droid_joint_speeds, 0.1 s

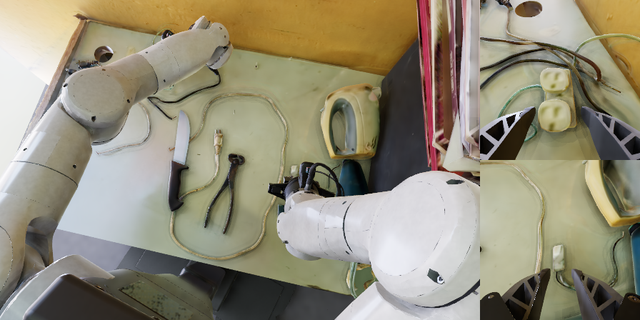R joints 39 -84 -80 -129 158 -29 -15, 369 -135 75, 50 13 -85, 28 -96 1, 27. L joints 14 -76 24 -30 -165 -23 75, 556 329 23, 6 59 -81, 99 -11 0, 53. Camera 174 -69 842, 24 11 -97, 42 -91 0

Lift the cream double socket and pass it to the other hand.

[0.00, 0.00, 0.00, 0.00, 0.00, 0.00, 0.00, 0.63, 0.00, 0.00, 0.01, 0.00, -0.01, 0.01, -0.01, 0.40]
